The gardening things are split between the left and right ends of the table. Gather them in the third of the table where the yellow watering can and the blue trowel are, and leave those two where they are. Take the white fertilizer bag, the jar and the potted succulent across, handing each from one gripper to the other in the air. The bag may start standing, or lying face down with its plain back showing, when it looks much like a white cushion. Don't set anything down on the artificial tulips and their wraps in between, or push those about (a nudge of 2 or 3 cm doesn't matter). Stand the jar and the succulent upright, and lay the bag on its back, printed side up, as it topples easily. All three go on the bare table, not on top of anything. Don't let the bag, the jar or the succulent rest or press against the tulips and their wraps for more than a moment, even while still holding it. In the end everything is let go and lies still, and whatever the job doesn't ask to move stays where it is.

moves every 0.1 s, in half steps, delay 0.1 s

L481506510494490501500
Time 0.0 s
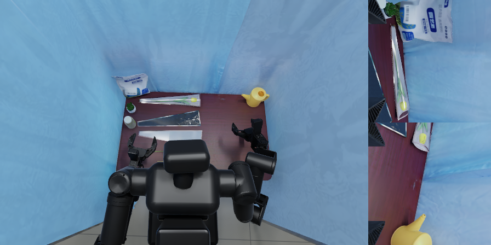C572 R587770344480560578597502523108e579756221 L448767323517525595599499483109e431718184

L464512520488480503500
L441520532482466504500e488538519
L425534539476456502500e487568535
L431544539474456499483
L427546537476452496483
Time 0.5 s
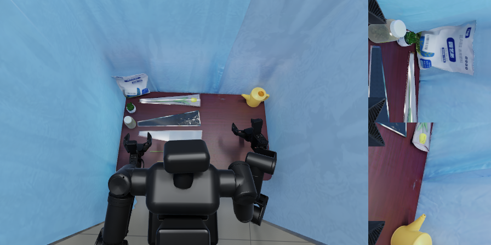C572 R587770344480560578597502523108e579756221 L433776328489544589599501511108e432727189

L432556541481456492482e536608581
L434564547487460489490e519596591
L450558541492478497500
L472540539498492498500
L486522521
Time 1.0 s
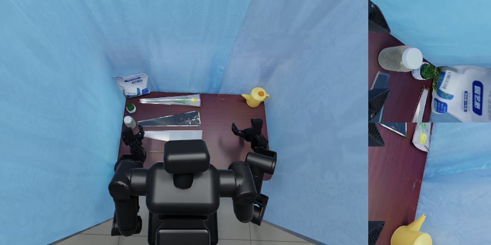C572 R587770344480560578597502523108e579756221 L418793337466558574591500542089e439749206

L495506509e481504508
Le482498500
hold
hold
hold
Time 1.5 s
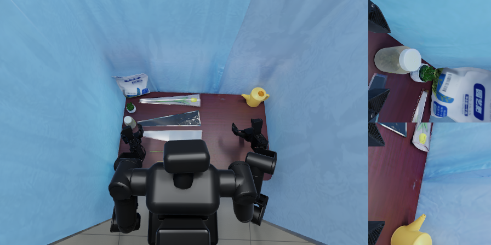C572 R587770344480560578597502523108e579756221 L417793338466558574591500542089e437751209

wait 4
L490514519
L480528538
L468540561e453528559
L463548574e440530570
L470536559
L484522540
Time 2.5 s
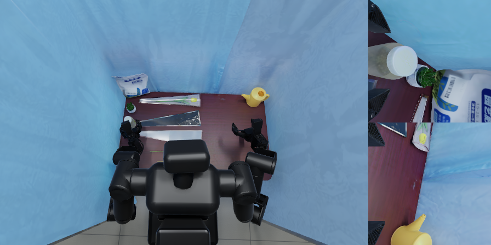C572 R587770344480560578597502523108e579756221 L411803349466558574591500542089e429756219

L494508523502500500460e464500520
L497500510502500500460e457492510
L498500504500500502462
L500502500500500500480
L502502500500500500483
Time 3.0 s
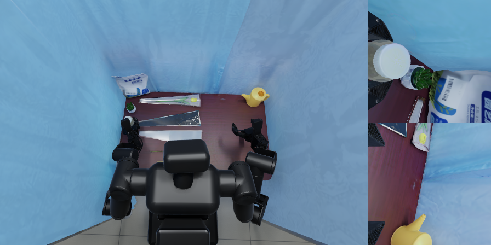C572 R587770344480560578597502523108e579756220 L409805354465557574590500543062e424757223

L500502500500500500483
L500502500500500500483
hold
R484500504502492500500 L502480500
R471500507504486500500 L504458500
R443504512504474500500 L539440510504504500490
R423506517506466499500 L574436519508508497490e483500514
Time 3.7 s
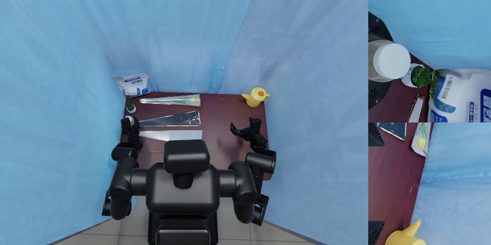C572 R580770346472557577594500533108e581755220 L412800353465558574591501542062e424757224

R411512519506460499500e548480501 L613450525509514493490e486504519
R407516517506458499500e553480509 L623460528512516495490
R411522517508460497494 L631470528509518493490
R407524517508458499494 L633474527509518491490
R409528517506458501487 L631474528509518491490e506514540
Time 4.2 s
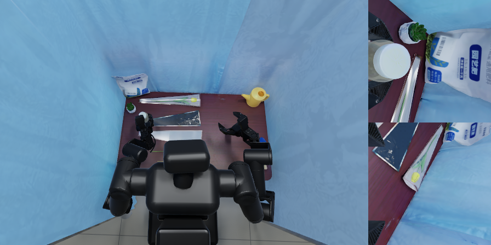C572 R557773351446552566576496565105e591752224 L442793358479555581595494529062e425759229

R413528516508458499489 L631480526507520491490e502514544
R413532516508458499487 L629480526507522493490
R411536517508460499491 L629480524507522493490
R413538518508462499495 L633480523507524491490
R415540516508464499500 L631482524507524491490e516512557
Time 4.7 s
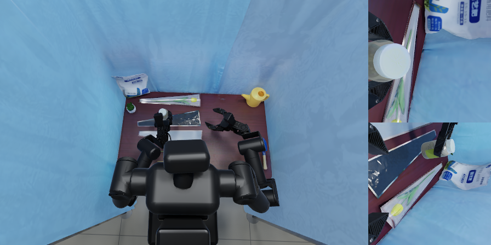C572 R536780354426548548550490586089e597752236 L472790363496553585598487512062e429763238

R424538519506472499500 L627484524507522491490e514510561
R429536519504478500500 L625484522507522491490
R445524517502486500500 L598488517505516493490
R461518514500494500500 L570488513504512496490
R481508508 L533490511504506498490e495500531
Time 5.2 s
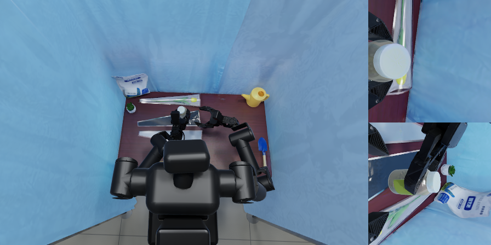C572 R520788358419546535532486594088e594755250 L500789367515549586598481494062e434765249

R492502503 L511488507e488498521
L500492504
L502492504
L500492504
L498490504
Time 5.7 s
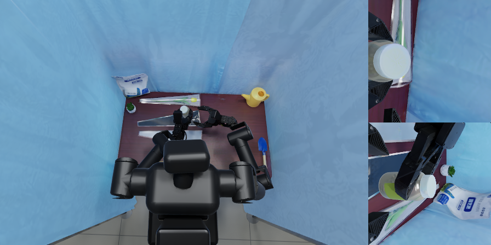C572 R518789359418546534532486594088e593756251 L503789367517549586598480492062e434765252

L498492502
L500494502
hold
hold
hold
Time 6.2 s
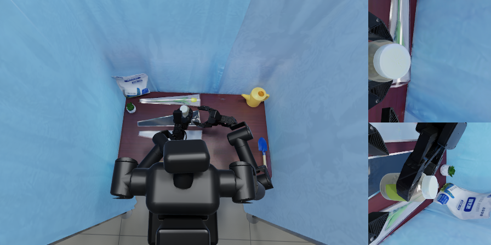C572 R518789359418546534532486594088e592756252 L503788368517548586598480492062e434765253

hold
R481512510
R460524520
R432534527
R419540532
R434530524
R457518516
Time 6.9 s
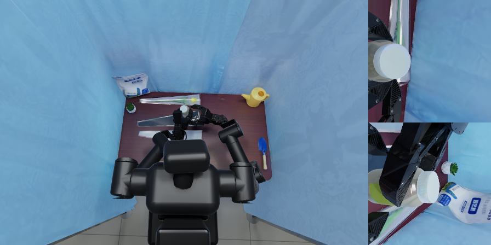C572 R505797365418547535532486594088e585759258 L503788368517548586598480492062e434765253

R483508510500500500460
R492502503498500500460
R498500500500500500463
R498500500500500500482
R500500500500500500483
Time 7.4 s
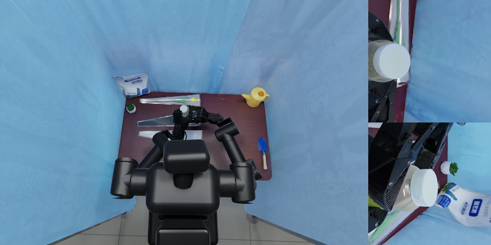C572 R501798367418547534532487594062e582760261 L503788368516548586598480492062e434765253

R500500500500500500483
L500500498500500500523
L500500498500500500523
L499498492498500500520
L497496486498500500508e475496508
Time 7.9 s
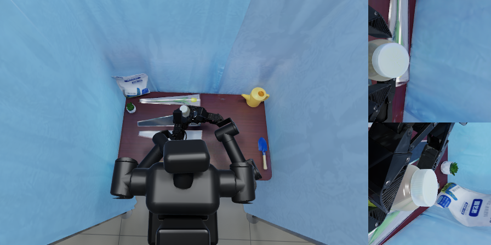C572 R501799367418547534532487594062e582760261 L503787367517548586598480492079e433765252

L490478455e459492490
L483460427
R525496512500506502490 L477466426502496500500
R550494521498512502490 L464480443502492502500
R592494539498522502490 L427504477505478506500
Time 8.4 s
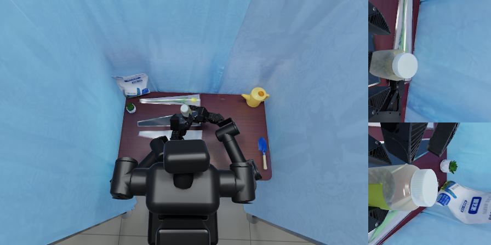C572 R504798368419546536534487593062e582760261 L499780355514547587598480495084e426763246

R617494551498528504490 L394522504507464507500
R630498556499532506490 L379542516505460510500
R628504556499532506490 L378548522505460512500
R628508556499534508490 L376550522505462514500
R628508558499536510490 L377552518505462514500
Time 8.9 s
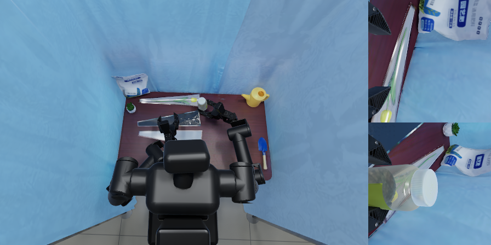C572 R532797381428542555557491582062e586759258 L472786358483540590596486524084e424762238

R624512558501538512490 L377554514503462514500
R622512561503538512490 L378556510501464514500
R620520559503538514490 L376554508504466516500
R620526561504540516490 L376556508504466516500
R589548546503530512490 L383558511501470514500
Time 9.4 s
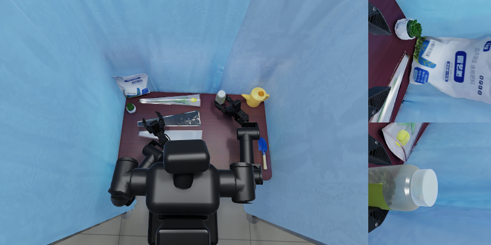C572 R564802396446534577582498558062e584759262 L441798361451532581585495553084e427762239

R557560531503520508490e494492547 L387558517501472512500e502506542
R526556516500510504490e500490538 L416546522501482508500e492504547
R509546505 L444534527501492506500
R502520504 L473516517
R500506502 L488506505
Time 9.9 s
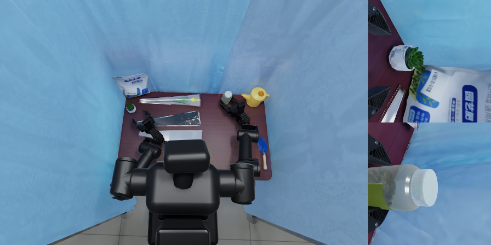C572 R574814402455530584588501547062e582758271 L420810366436527572575500566084e428764247

hold
hold
L498502500
L498502500
L498502500
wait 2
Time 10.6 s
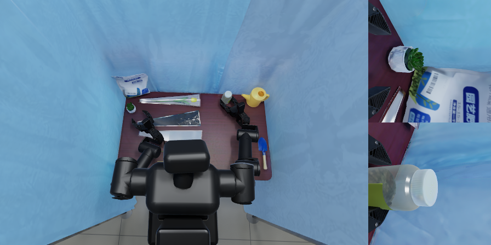C572 R574814402455530584588501547062e581758272 L420810366436527572575500566084e428764248

hold
hold
R500500498500500500523 L482506518500496500500
R502500496500500500523 L465512535500492500500
R502498496500500500519 L445516556500492500500
R504496496500500500508 L434522567e491494571
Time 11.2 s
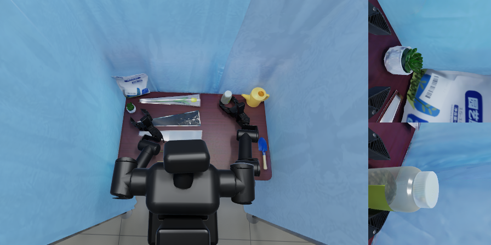C572 R574815401455531584588501547079e582758270 L415812371434528570573500569084e429764252

R523484466 L445514554e483492558
R540474436 L463504536
R545478429 L488504517500500500460
R536482436e535494426 L494502505500500500460
R523488466e524494458 L498500502500500500466
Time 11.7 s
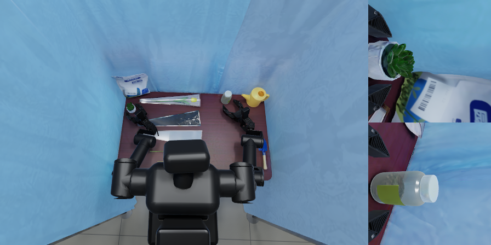C572 R581810389455530584588502547084e586759258 L406815380433528569572500570060e428763263

R509498487 L498502500500500500483e491496507
R500496500 L498502500500500500483e491498507
R502496500 L500502500500500502483
hold
R502496502
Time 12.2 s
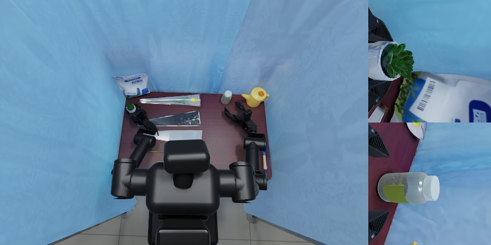C572 R581810387455531584588501547084e588758254 L406815381433527569572500570060e427763264

R502496502
hold
hold
hold
R503494488 L502480498
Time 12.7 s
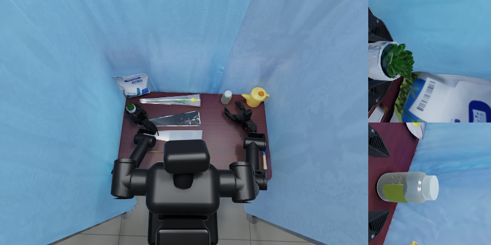C572 R582809387455531584588501547084e589758254 L406815381433527569571500570060e427763263

R506488477498498498500 L504458500
R493474465493486495500 L543442508502510500490
R476458458491476493500 L582442512502516500490
R459448466491468489500 L614456511502522498490
R445450471489464487500 L626464512504524498490
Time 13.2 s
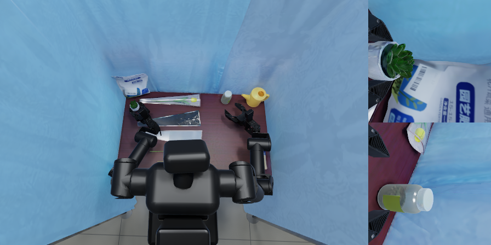C572 R578803380447537576582501557084e595755249 L417806381438529573576501565060e424763261

R434446482487462487500 L632470509502524500490
R430446487485462487500 L635474509502526498490
R429440495487462485500 L634470511502528498490
R429442497487462485500 L634472509502528500490
R428442501487466485500 L635470507502528498490
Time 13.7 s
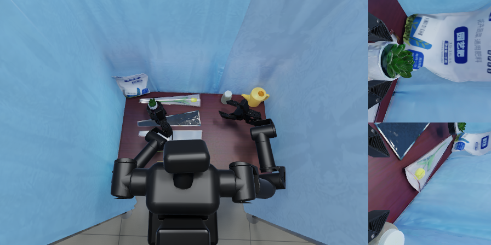C572 R562791375431553549559503581084e606747256 L450802383456530585589501545060e429764261

R430442503487468485500 L637472505500530498490
R428440503484470483500 L635470503498532500490
R428440507484474483500 L633470501498532502490
R425440509486478483500 L635468499496536502490e507494535
R425444509484482481500 L634468495494538505490e504492542
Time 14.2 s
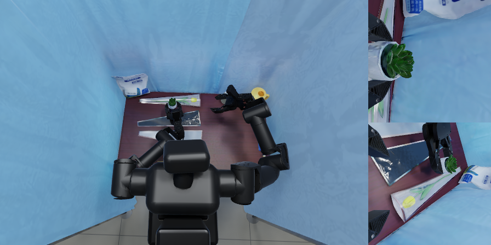C572 R544778374430569520538511592084e608738277 L484798382482534592598503518060e434764266

R422460507487486485500 L630466494495542509490
R427474509491492487500 L628472492493544509490
R448498503493496491500 L600474492495536509490
R464506503 L572476497497528508490
R486510501 L536484501498514504490
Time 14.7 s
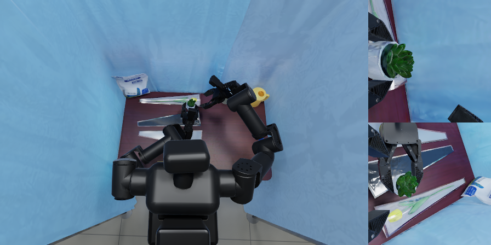C572 R528772375437577508532517593084e601732295 L514795379511542590598511483060e435762275

R494504501 L513482505
L502488504
L502488504
L502488504
L502488504
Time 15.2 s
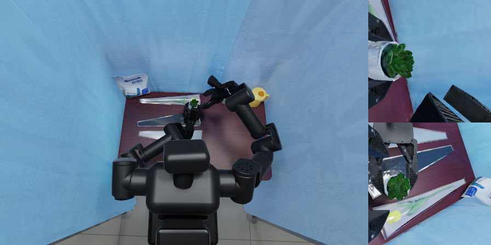C572 R527773375437577507532517593084e599733295 L516794379514543589597512479060e436761277

L502490504
L500494504
L500496502
hold
hold
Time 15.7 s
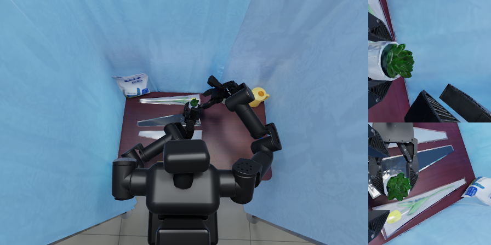C572 R527773375437578507532517593084e598734296 L517793379514542590597512479060e436761278

hold
R484522504500502500500
R468544505498506500500
R446568501
R436580504
R448564499
R468542497
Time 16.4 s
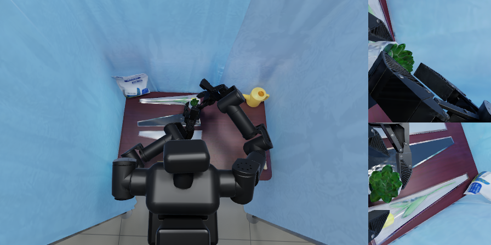C572 R517786377438578509534517592084e591738296 L517793379514542590597512479060e436761278

R488518499500502500460
R494508497500500500460
R498502498500500500466
R500500500500500500482
R500502500500500500482
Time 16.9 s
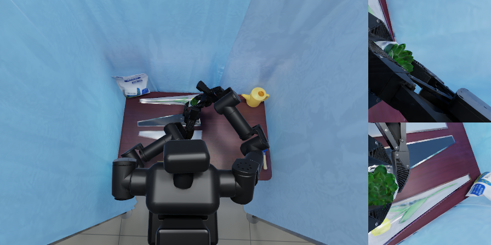C572 R514790377438578509535518592061e588740296 L517793379514542590597512479060e436761278

R500502500500500500482
L500500498500500500521
L500500498500500500521
L499498490500500500517
L496496484500500500507
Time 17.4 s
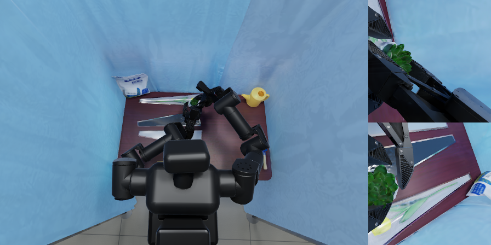C572 R514791377438578509535517592061e588740296 L517792379514541590597512479078e435761277

L489482449e468500485
L482470415e455502470
R528496503502506496490 L483476429495508509500
R559496506503510494490 L480488458492512517500
R605496504507520487490 L461492512487518535500
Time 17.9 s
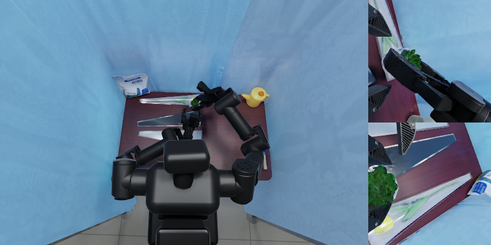C572 R517790377439579510537516591061e590741294 L514787366515544588596515476079e429760276

R632498493508528483490 L454498545483526548500
R633504463507530485490 L443486576487530551500
R623510438505530487490 L442492582487532553500
R602516408503530490490 L434488589489532555490
R586518389503530494490 L436482589489532555490
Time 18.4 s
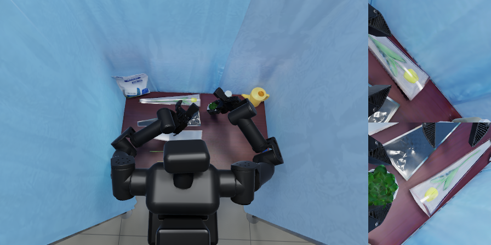C572 R550791368456584531562504578061e604743272 L502788378514566574567548444078e425744299

R570524375502528496490 L426472589491532557481
R564526369500528496490 L416462590491532557486e482330608
R553528366500528500490 L398442586492526559481e487316590
R551530364500528500490 L382422586494520559486
R551540362498526500490 L380410568495510551484
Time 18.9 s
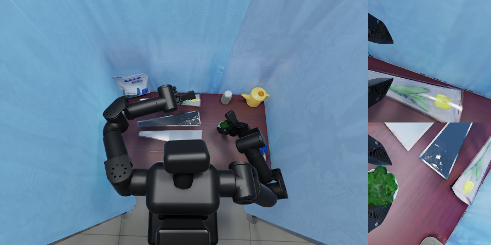C572 R564796340466584542578500562061e604747239 L485781395500578563525561424055e423712321

R547546365498526500490 L376404550494500545490
R537562400496520498490 L380404532492492537494
R522574434496512500490 L380402524493488533500e509374493
R511560471 L377406514493482527500e507386485
R504544483 L374408510492476523500
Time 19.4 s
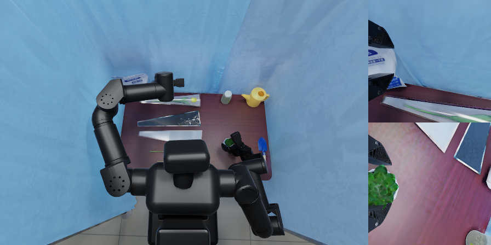C572 R573811316473584547587501548061e592740206 L454758402470580552507556418043e424677324

R500518498 L370428506490474519500
R500506500 L370444504489474515500
L396482510495480511500
L429512517501488506500
L464522505498494502500
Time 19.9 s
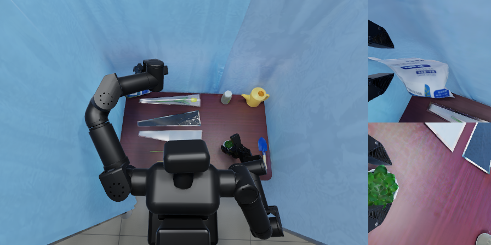C572 R573813316473584547588501548061e591740205 L429749404454579540515551416043e425664321

L484510500e504498500
L496500500e504492500
L494496503
L494498503
L494498503
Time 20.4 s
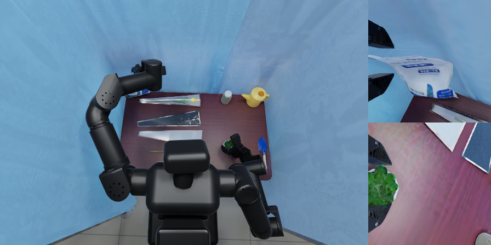C572 R573813316473584547588501548061e591740205 L427751404452579538516551415043e425665321

hold
hold
hold
hold
R500500498500500500520 L488522505
R502498498500500500520 L479546510
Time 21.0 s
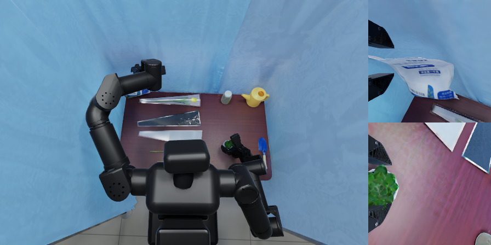C572 R573813316473584547587501548062e591740205 L426752405452579539516552416043e425667322

R502496496500500500517 L463574516
R502494496500500500507 L454586523
R510466479 L460570518
R520436462 L473548509
R524434459 L492520499
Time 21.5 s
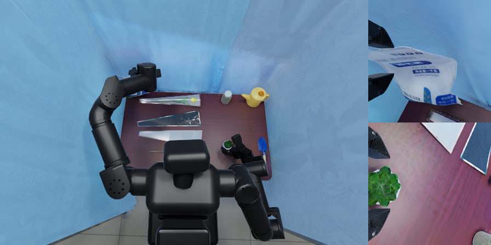C572 R574808314473584547587501549080e591738203 L418767410452579538517551416043e423675324

R522442462 L499508486
R514468477 L504498482498498498460
R507492491 L506494483498498498460
R500502496 L505494491500500500467
R498500496 L503500494500502500485
